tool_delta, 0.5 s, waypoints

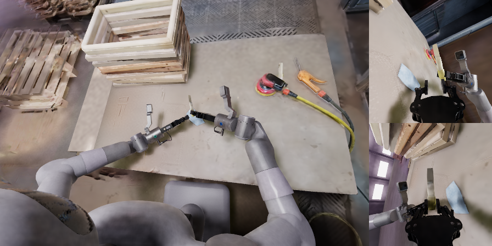R -106 752 349, -78 39 49, 54 81 22, 21. L -156 779 338, 89 5 46, 22 -92 -32, 35. Camera 861, -19 91 37, 98 20 0

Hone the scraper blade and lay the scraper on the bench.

R493491505505515520479 L512510495495511478501
